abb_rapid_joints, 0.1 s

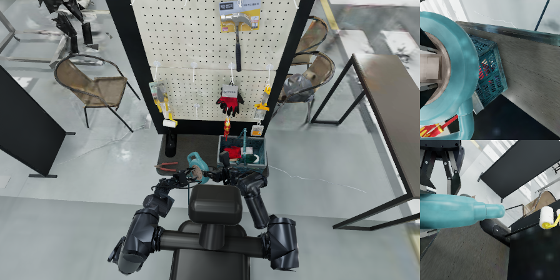R joints -5 -7 21 -118 -32 70 8, 408 48 237, 41 73 -55, 62 -66 -42, 43. L joints 17 22 -6 -107 154 9 39, 410 120 193, 60 -68 -41, 76 33 56, 36. Camera -101 -5 1374, 53 3 -85, 6 -100 0
T_ROB_R: MoveAbsJ [-5.3,-7.1,20.7,-118.4,-32.2,70.1,8.2], vmax, fine, tool0;
T_ROB_R: g_MoveTo 42.7;
T_ROB_L: MoveAbsJ [16.9,21.6,-5.8,-106.8,154.5,9.0,39.2], vmax, fine, tool0;
T_ROB_L: g_MoveTo 35.8;

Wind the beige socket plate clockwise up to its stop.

T_ROB_R: MoveAbsJ [-5.3,-7.2,20.7,-118.4,-32.2,69.9,8.3], vmax, fine, tool0;
T_ROB_R: g_MoveTo 0.0;
T_ROB_L: MoveAbsJ [16.6,22.5,-6.2,-106.0,152.7,11.5,38.0], vmax, fine, tool0;
T_ROB_L: g_MoveTo 0.0;
